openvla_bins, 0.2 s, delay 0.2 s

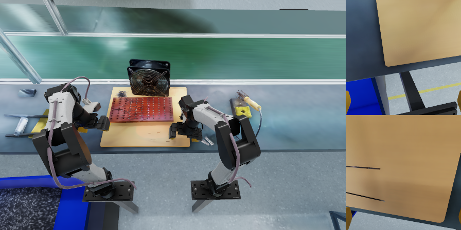R 48 112 916, -24 57 78, 97 13 20, 94. L -339 63 834, 19 53 83, 98 -7 -18, 94. Camera 872, 2 -53 -85

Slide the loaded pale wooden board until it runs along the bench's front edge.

131 116 110 127 128 128 255 128 128 128 128 128 128 255
